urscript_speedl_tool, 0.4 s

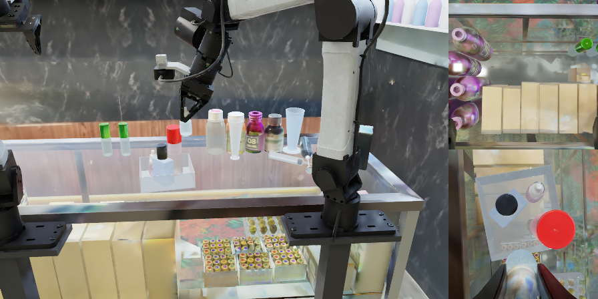R -88 240 777, -41 91 0, -4 -2 100, 20. L -461 100 804, -4 89 46, 100 -1 9, 98. Camera 409, 0 39 92, 100 0 0

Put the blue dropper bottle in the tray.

speedl(in_tool([0.000, 0.000, 0.000, 0.01, 0.00, -0.01]), a=5) # right
rq_move(217) # right
speedl(in_tool([0.000, 0.000, 0.000, 0.00, 0.00, 0.00]), a=5) # left
rq_move(0) # left
